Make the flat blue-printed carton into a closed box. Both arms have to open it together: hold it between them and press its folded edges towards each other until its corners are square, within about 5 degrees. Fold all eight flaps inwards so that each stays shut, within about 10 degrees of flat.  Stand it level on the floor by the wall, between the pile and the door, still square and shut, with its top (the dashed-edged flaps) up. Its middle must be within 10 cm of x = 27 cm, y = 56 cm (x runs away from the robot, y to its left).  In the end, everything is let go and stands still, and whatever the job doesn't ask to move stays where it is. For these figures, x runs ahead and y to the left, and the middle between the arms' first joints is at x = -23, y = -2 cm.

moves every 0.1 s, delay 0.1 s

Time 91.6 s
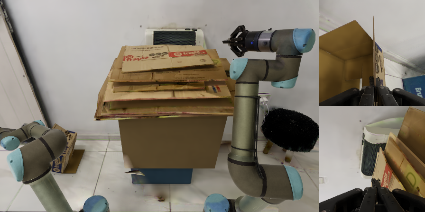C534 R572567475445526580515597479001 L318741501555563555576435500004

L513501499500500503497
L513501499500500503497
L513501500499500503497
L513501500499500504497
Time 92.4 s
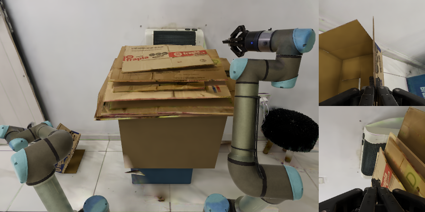C534 R572567475445526580515597479001 L327740501549568555581442499004

L513503499500500503497
L513503499500500504497
L508503499
L507503499
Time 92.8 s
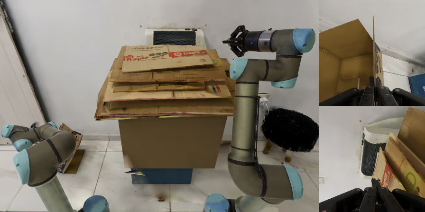C534 R572567475445526580515597479001 L331740501546570555584445499004

L507503499499500502496
L508503499
L508503500499500503496
L507503499
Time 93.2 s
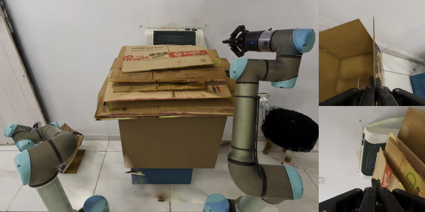C534 R572567475445526580515597479001 L334741501544571554585447499004

L507503499
L505503499500500501497
L505504500
L505504500500500502496
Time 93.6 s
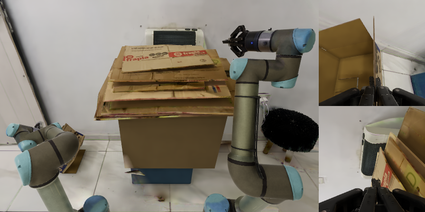C534 R572567475445526580515597479001 L336741501543572554586449499004

L505504499
L504504499
L503504499499500501496
L503503499
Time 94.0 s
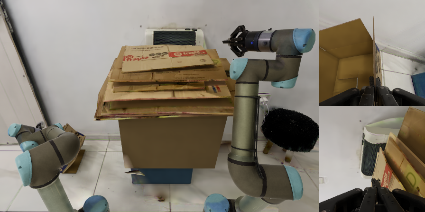C534 R572567475445526580515597479001 L338741501542572555587450499004

L503503499
L503503499500500501496
L503503500
L502503499
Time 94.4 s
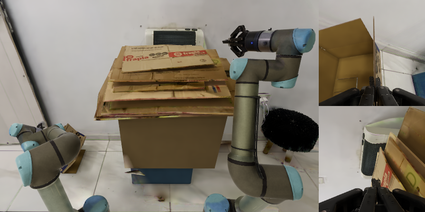C534 R572567475445526580515597479001 L339742501541573554587451499004

L502503499
L503503499500500501496
L503504499
L503503499
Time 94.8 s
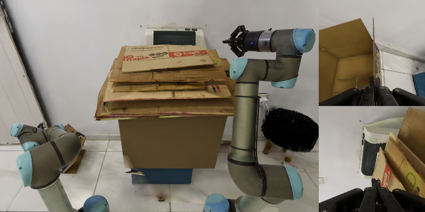C534 R572567475445526580515597479001 L340742501541573555588452499004

L502503499499500501496
L503503499
L502503500
L501503500
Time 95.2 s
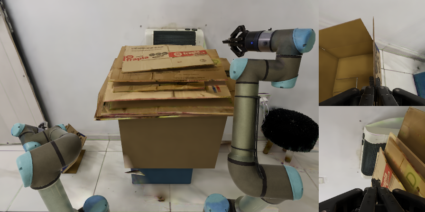C534 R572567475445526580515597479001 L341742501540574554588453499004

L500503500
L500503499
L500504499
L500500500
hold
L500499500
hold
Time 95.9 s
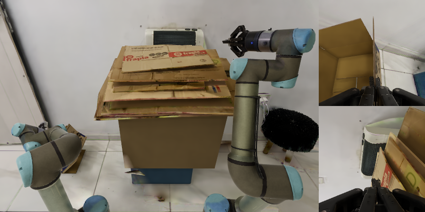C534 R572567475445526580515597479001 L341742501540574554588453499004

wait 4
L512503500500500504496
L523506500500500507496
L532509500500500510496
L531510500500500509496
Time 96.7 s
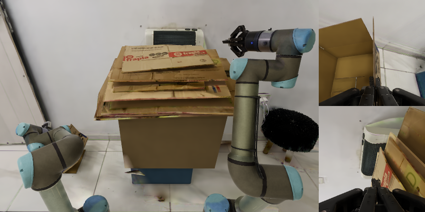C534 R572567475445526580515597479001 L346743501536576554591458499004

L531512499501500510496
L530514499501500509496
L529516499500500510496
L528517500500500509496
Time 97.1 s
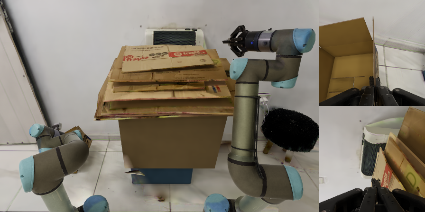C534 R572567475445526580515597479001 L357747501526579555595469499004

L527518500500500510496
L526519500500500509496
L524520499500500509496
L523521499500500508496
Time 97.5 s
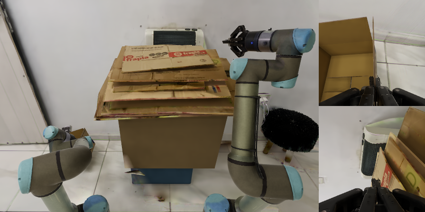C534 R572567475445526580515597479001 L366754501517582555598481499004

L518519499500500507496
L515516500500500506496
L510513500500500505496
L509512499500500505496
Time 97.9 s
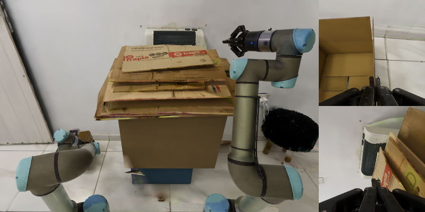C534 R572567475445526580515597479001 L373760501509583555599489499004

L508511499500500504497
L508511499500500504496
L508511500500500504496
L507512500500500504497
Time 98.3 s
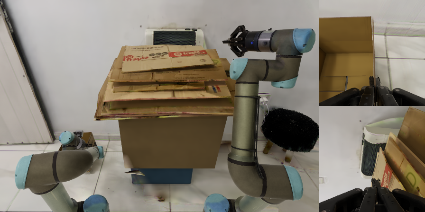C534 R572567475445526580515597479001 L376764501505583555600495499004

L507513499500500504496
L507513499500500504496
L505509499
L502505499
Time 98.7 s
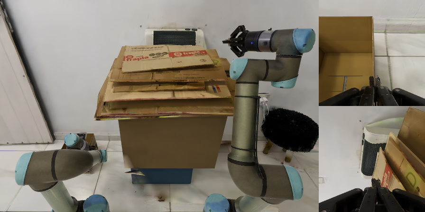C534 R572567475445526580515597479001 L378767501501583555600500499004

hold
hold
hold
hold
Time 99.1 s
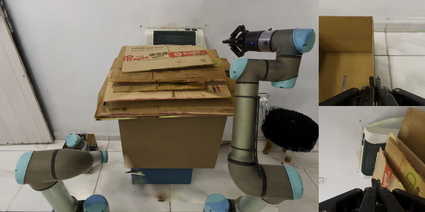C534 R572567475445526580515597479001 L379768501500583555600500499004

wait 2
L500500500500500500514
L500500500500500500509
L500500500500500500509
hold
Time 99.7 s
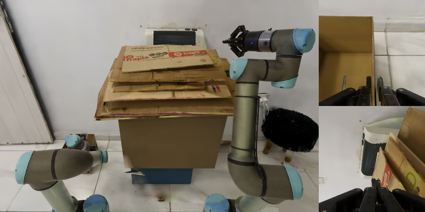C534 R572567475445526580515597479001 L379768501500583555600500499013

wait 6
L500495500500500500508
L500490500500500500508
L499477499499500500509
L497467497
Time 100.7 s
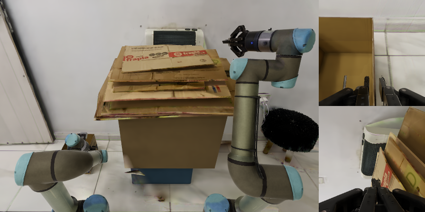C534 R572567475445526580515597479001 L379766500500584555600500499020

L488468484496500500496
L479476471493499500495
L469488455489499500488
L464493449488499500492
